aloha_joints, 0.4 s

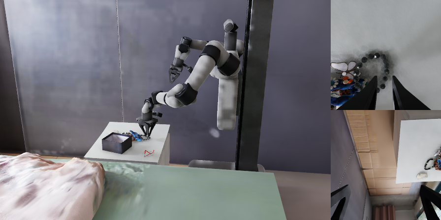R joints 51 98 99 -141 16 -51 -86, 304 -191 271, 31 3 -95, 0 100 3, 90. L joints -39 40 -66 -108 -37 29 -74, 404 82 34, 0 0 -100, -88 47 -1, 19. Camera 35 1853 833, 14 -93 -34, -99 -15 0
[-0.683, 0.692, -1.155, -1.881, -0.650, 0.502, -1.284, 0.21, 0.893, 1.706, 1.723, -2.458, 0.277, -0.886, -1.500, 1.00]

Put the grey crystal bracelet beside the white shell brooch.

[-0.660, 0.678, -1.158, -1.854, -0.665, 0.484, -1.258, 0.22, 0.893, 1.706, 1.723, -2.458, 0.277, -0.886, -1.500, 0.99]
